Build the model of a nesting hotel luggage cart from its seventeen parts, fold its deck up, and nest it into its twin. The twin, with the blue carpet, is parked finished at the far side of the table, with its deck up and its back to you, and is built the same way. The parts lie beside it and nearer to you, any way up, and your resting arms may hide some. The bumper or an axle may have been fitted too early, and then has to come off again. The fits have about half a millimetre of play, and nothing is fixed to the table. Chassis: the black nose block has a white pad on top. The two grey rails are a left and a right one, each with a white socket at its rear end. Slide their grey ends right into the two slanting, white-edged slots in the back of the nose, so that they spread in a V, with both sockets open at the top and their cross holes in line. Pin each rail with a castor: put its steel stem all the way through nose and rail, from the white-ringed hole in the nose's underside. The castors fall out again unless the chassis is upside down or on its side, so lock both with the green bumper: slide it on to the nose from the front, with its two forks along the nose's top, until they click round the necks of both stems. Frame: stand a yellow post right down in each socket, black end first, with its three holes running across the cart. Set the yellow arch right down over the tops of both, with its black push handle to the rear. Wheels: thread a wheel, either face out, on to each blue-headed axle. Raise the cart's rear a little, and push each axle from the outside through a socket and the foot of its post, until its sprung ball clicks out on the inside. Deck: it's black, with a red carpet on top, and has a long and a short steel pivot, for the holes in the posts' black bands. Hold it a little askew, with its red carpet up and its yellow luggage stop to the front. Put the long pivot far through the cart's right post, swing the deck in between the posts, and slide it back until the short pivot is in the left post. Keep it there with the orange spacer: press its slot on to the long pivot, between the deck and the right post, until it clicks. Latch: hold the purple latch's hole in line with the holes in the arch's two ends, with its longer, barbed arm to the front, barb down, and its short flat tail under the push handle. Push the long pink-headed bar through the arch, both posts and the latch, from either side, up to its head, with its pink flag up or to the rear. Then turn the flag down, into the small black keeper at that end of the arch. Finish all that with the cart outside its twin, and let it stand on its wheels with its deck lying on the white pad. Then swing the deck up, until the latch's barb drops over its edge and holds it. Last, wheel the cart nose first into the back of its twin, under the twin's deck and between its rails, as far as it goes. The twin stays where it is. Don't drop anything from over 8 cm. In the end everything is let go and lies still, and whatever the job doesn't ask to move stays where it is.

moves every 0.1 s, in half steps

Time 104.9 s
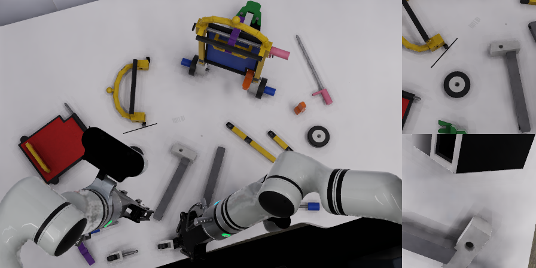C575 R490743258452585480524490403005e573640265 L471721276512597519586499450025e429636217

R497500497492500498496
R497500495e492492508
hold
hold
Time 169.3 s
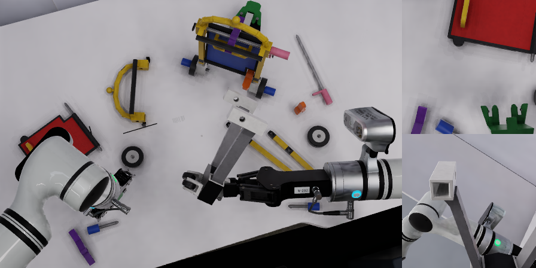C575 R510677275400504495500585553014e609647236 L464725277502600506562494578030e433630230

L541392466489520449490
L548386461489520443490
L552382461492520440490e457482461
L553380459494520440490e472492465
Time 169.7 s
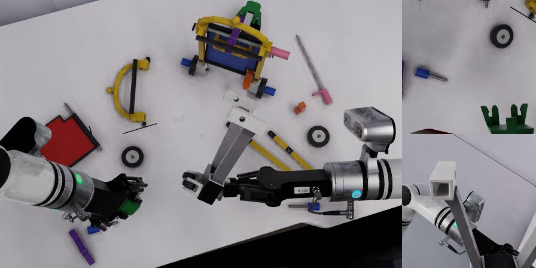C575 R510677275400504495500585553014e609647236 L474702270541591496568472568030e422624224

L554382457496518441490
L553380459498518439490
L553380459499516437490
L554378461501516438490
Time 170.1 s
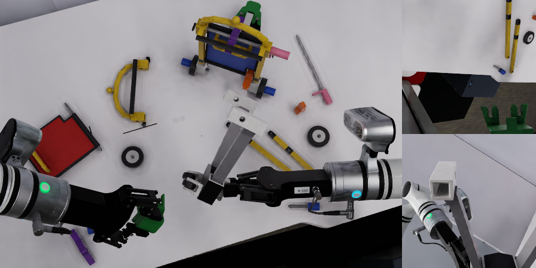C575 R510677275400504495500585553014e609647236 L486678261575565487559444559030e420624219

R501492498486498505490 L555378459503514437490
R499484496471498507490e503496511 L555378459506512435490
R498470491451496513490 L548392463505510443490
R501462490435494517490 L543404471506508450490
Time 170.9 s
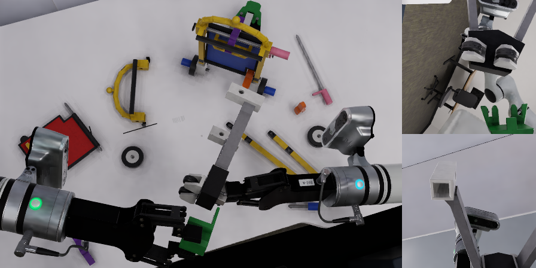C575 R510663271403476491480593469014e605648242 L501648255597515481523417550030e426632218

R499468489451484513490 L508510517
R498476493470488510490 L503504505
R497488495486494505490
R499494498
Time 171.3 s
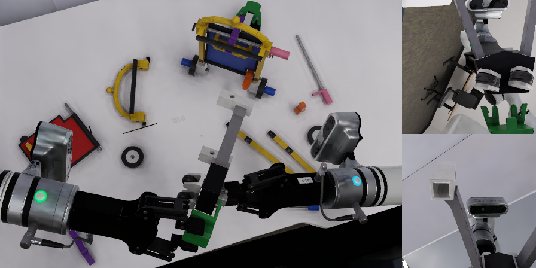C575 R509659270406469490478584450014e603649243 L502649256597515481522417551030e427632220

hold
hold
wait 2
L501500504
L500502508501500498490
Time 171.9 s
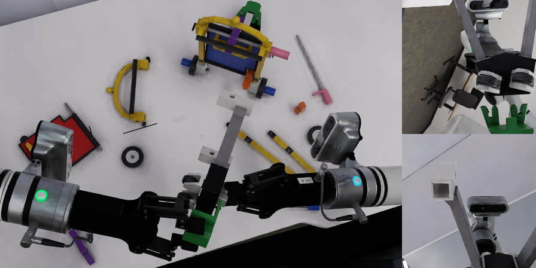C575 R509659270406469490478584450014e603648243 L502649256597514481522416550030e427632220

L500504508
L502504507
L502504507
L502504507
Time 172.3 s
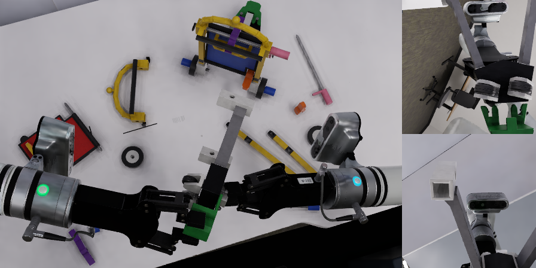C575 R509659270406469490478584450014e603648243 L502650258597514481522416550030e428632222

L503504505
L503504503
L501504504
L501504504
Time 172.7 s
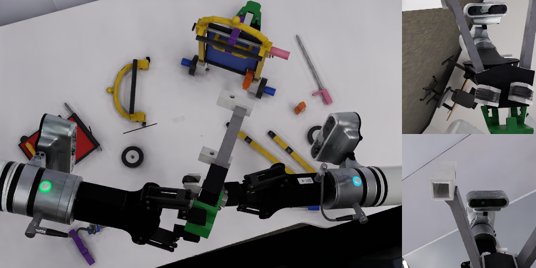C575 R509659270406469490478584450014e603648243 L502651259597514481522416550030e429632224

L501504504
L501504504
L501504504
L501504504e494490507
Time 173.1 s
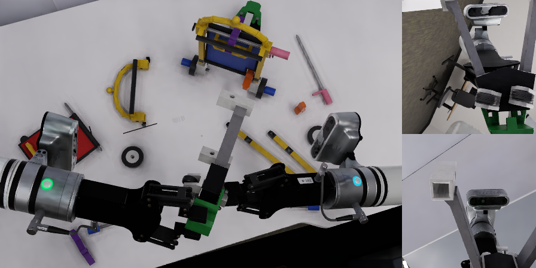C575 R509659270406469490478584450014e603648243 L502651260597514480522416550030e429631225

L501504504e494490507
L500500506
L501502504
L501502504
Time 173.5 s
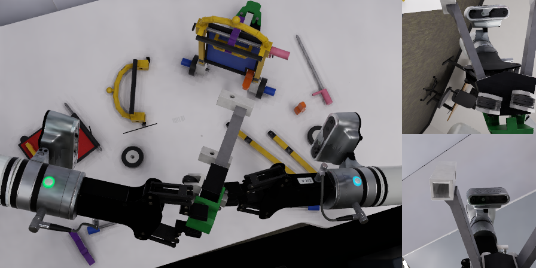C575 R509659270406469490478584450014e603648243 L503652260597514481522416550030e429630225

L501502504
L501502504
L501502502
hold
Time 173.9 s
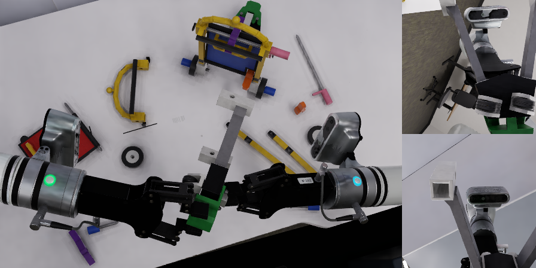C575 R509659270406469490478584450014e603648243 L503652261597514481522416550030e429630226

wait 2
L502504507499500498490
L505508512
L505506512
L502504507
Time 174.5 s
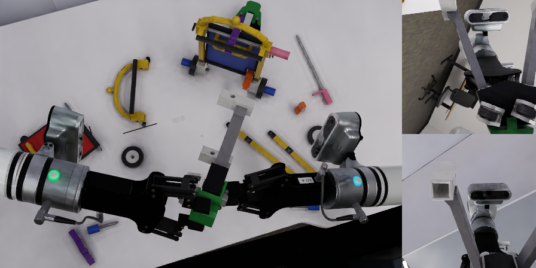C575 R509659270406469490478584450014e603648243 L503653263597513480521416551030e431630229

L502504507
L503504505
L501502504
hold
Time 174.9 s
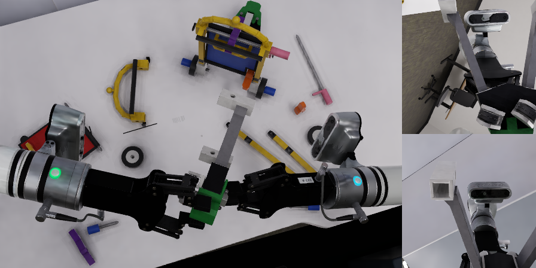C575 R509659270405469490478584450014e603648243 L504654263597513480521416551030e432629230

hold
hold
hold
L501500502502500501514
L501500502502500501507
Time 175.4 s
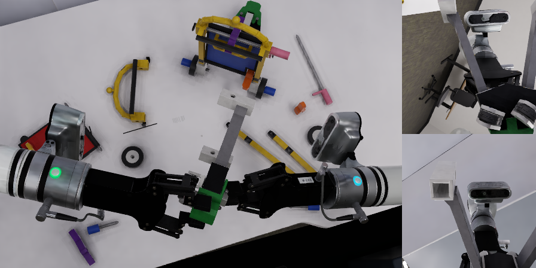C575 R509659270405469490478584450014e603648243 L504654263597513480521416550034e432629230

L501500502500500500506
hold
hold
hold
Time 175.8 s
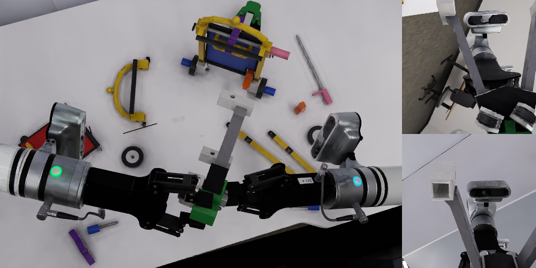C575 R509659270406469490478584450014e603648243 L504654264597513480521416550037e432629231

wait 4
L483498502
L465496505
L450492507
L444490507
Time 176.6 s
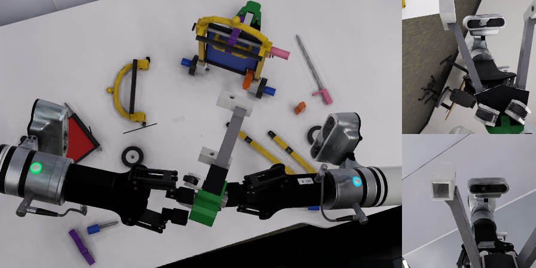C575 R509659269406469489478584450014e603648243 L497653265597512481521416550037e431625233

R499508504512506495490 L442474499497498510500
R498516508525510490490 L446456491495496517500
R498528514544516483490 L438482485499490525500
R497534518558518479490 L433514479498488531500
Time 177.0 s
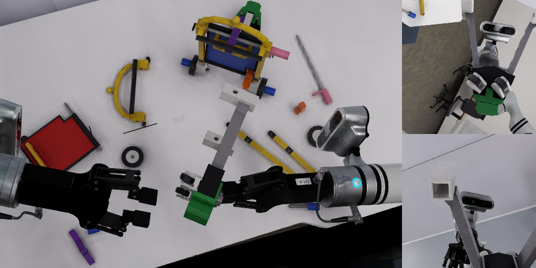C575 R508662271403479491482595474014e606648241 L485649263595525484530421553037e423620228

R499538518567518477490 L449530482497490524500
R499540518569516476490 L468532489500494516500
R497542518570512474490 L485520494500496508500e485488486
R499542520570510474490 L493506496e488488492
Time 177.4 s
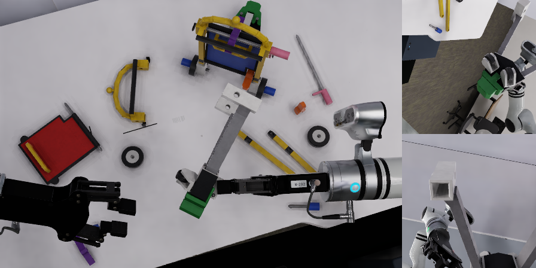C575 R507670274400500494498597525014e611646237 L480654261593535488535424555037e418618222

R499540520570506472490
R499540520570504472490
R499538520570500472490
R499540520569498469490
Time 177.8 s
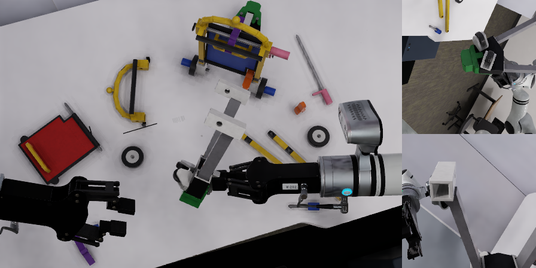C575 R506678278402521501515571569014e614645235 L480653261593535488535424555037e417618221

R499538520571494470490
R499538520571492468490
R498540522567488467490
R498536522567484467490e501498511
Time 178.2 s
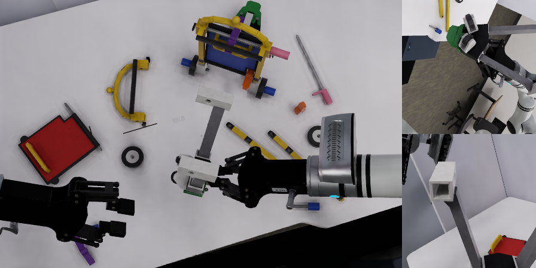C575 R505686281409541508519525595014e616644236 L480653261593535488535424555037e417618221

R497536524568480465490e497500518
R494534521566478464490 Le495488503
R494532523566476464490 Le495488503
R495530526566474464490
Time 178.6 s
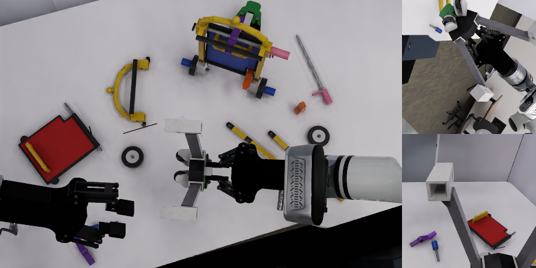C575 R505695284420558516502476597014e614644240 L479653261593535488535424555037e416617221

R493530525563470461490
R492530523559468460490
R489528524557466460490
R488528522555464459490
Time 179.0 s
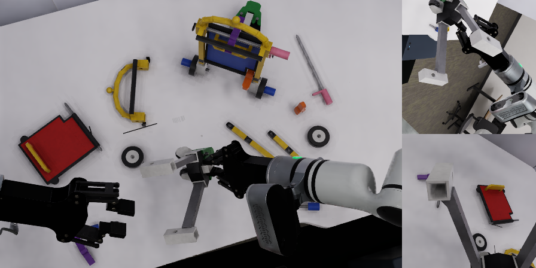C575 R505702288435572526468444577014e606646245 L480653261593535488535425555037e416617221

R487526523554462457490
R490528522550460456490
R489528524546458453490
R489530524544458452490
